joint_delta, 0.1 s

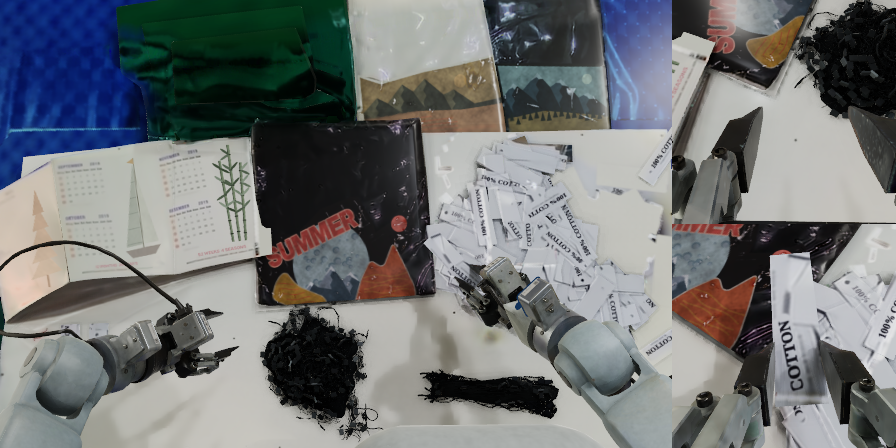R joints -78 49 2 102 21 -24 -8, 357 -136 85, 52 43 -74, 63 -77 -1, 30. L joints 96 -42 -28 -101 -5 7 45, 267 236 110, 28 -57 -77, -90 -45 1, 55. Camera 102 71 1408, 25 0 -97, -1 -100 0

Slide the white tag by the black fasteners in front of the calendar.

R541449448502457532400496 L339497626533562486589501
